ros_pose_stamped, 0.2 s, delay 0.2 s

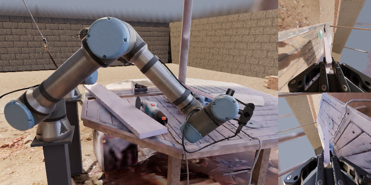R 739 -479 151, 59 76 -27, -40 -2 -92, 22. L 592 853 185, 84 -44 -32, 38 5 92, 23. Camera 201 -1193 421, 21 94 -26, 98 -21 0
right_pose: {position: {x: 0.7393, y: -0.4786, z: 0.1509}, orientation: {x: -0.707, y: 0.369, z: -0.104, w: 0.595}}
right_gripper: {position: 0.0223}
left_pose: {position: {x: 0.5924, y: 0.8532, z: 0.1846}, orientation: {x: 0.646, y: 0.495, z: 0.242, w: 0.529}}
left_gripper: {position: 0.0226}

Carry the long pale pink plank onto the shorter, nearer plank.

right_pose: {position: {x: 0.7379, y: -0.4775, z: 0.1722}, orientation: {x: -0.707, y: 0.364, z: -0.107, w: 0.596}}
right_gripper: {position: 0.0000}
left_pose: {position: {x: 0.5919, y: 0.8546, z: 0.1939}, orientation: {x: 0.644, y: 0.494, z: 0.243, w: 0.531}}
left_gripper: {position: 0.0003}
